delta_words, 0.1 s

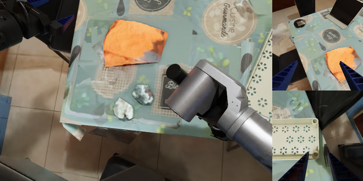R 139 770 42, 49 84 -24, -44 0 -90, 48. L -359 622 385, 47 59 65, 81 1 -59, 103. Camera 858, -20 96 20, 98 20 0

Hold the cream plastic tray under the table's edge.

R right 3 down 4 near 1 tipaway 0 close 1
